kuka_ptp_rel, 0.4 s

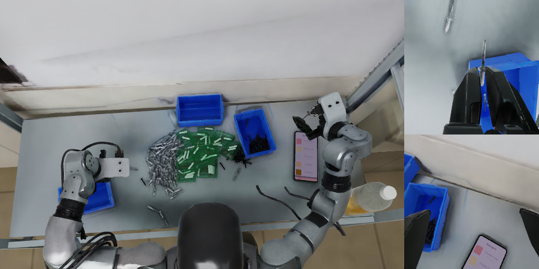R joints -67 -58 -8 11 -14 76 85, 374 -268 197, 71 32 -63, 39 -92 -3, 82. L joints -58 101 -44 -5 -17 18 -86, 230 284 85, -1 -12 -99, -100 -8 2, 7. Camera 51 25 989, 32 -1 -95, -2 -100 0

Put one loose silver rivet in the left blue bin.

L: PTP_REL {A1 10.05, A2 12.02, A3 -13.76, A4 12.35, A5 -12.43, A6 -21.82, A7 12.64}
L: GRIP(0.0)
